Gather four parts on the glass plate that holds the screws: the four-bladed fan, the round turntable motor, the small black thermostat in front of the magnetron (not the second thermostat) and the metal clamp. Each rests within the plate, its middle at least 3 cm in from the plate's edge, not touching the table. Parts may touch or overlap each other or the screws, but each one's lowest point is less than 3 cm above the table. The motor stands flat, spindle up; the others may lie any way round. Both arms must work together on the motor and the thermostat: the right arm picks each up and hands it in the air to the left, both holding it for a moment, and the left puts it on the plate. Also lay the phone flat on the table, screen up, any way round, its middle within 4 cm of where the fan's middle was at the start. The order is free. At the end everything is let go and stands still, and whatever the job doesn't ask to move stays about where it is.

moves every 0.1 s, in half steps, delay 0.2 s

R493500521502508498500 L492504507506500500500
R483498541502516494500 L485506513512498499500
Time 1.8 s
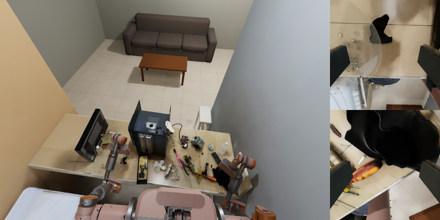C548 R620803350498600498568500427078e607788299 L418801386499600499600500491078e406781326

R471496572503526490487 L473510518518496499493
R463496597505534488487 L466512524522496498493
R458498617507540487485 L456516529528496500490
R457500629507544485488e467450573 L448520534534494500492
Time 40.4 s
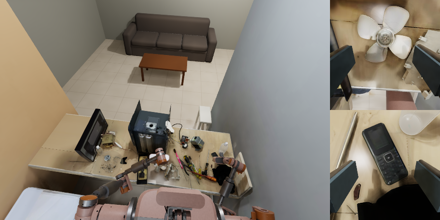C548 R622815388509589545600494493066e592791288 L495810374500600510600501496066e430775335

R504538528498502500508e556510500 L503554512486500501500
R506538526500498498505 L501552508490500501500
R508538524 L500544506
R503532520 L500534502
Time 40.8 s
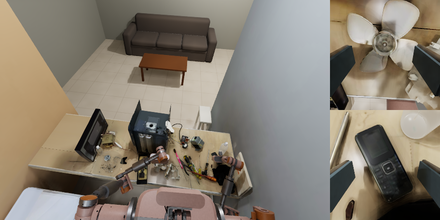C548 R623823394509589545599494492075e598792288 L495820376499600501600501496066e430775335

R503526514e534504500 L500528500
R500514506e532504498 L500516500e494498504
R502504500 L498504498e494496506
R500502500498500498460 L498500500498500500460
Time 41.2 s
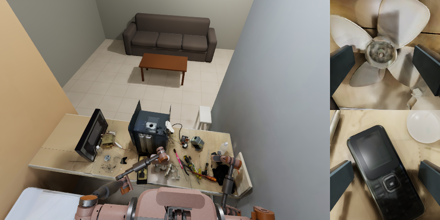C548 R623828397509589545600494492075e601792289 L496826376500600501600500496066e430775334

R500502500498500500460 L500500500498500500460
R500500500500500500460 L500500500500500500460
R500500500500500500460e514502497 L500502500500500500461
R498500500500500500460e514502499 L500502500500500500463
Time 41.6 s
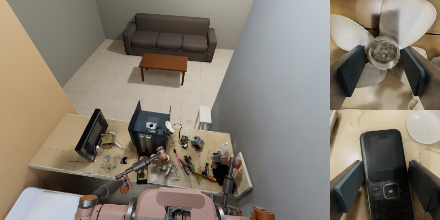C548 R623828397509589544599494492050e603792289 L496825376500600500600500496038e429775335

R500500500500500500460 L500500500500500500465
L500500498500500500465
L500502498500500500465
hold
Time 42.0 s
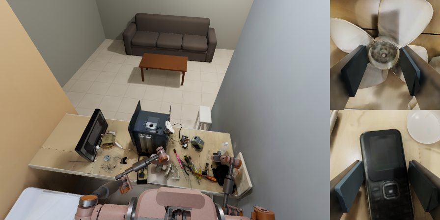C548 R623828397509589544599494492050e604792289 L496825376500600501600500496035e429775335

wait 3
R498480498 L486486503
R494462496 L472470506
R483434493500498498490 L465444509
R473416488500496498490e512492523 L467424510
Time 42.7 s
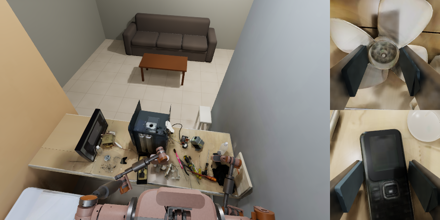C548 R623825396509590544600494492050e604792290 L493823376499600500600501496035e427774336

R440424480502484500490e509498511 L461414509
R410442472502474500490 L452410507
R391460466500468500490 L418442506
R377472463500464500490 L386472506e408500501
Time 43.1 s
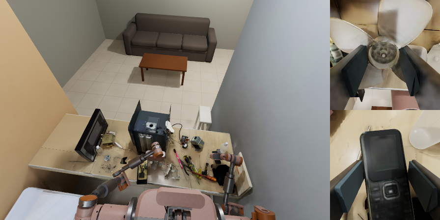C548 R611810392505589545600494502050e604791292 L484807377499600500600501495035e421772339

R373478461500462500490e493504486 L366492504e391504488
R375478461500462500490e500504494 L366496504
R377480463500462500490 L366500502
R377480465502464500490 L364502500
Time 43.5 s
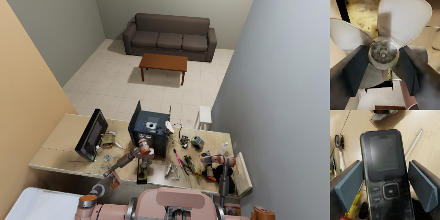C548 R585805384493590544596494529050e599792290 L460803378500600500600500495035e404772337

R371482469502466500490 L365504496
R370484473500468500490e488492523 L363506494
R370486479500470500490e492488535 L365506490e412496442
R370490483500470498490 L365508488e417494436
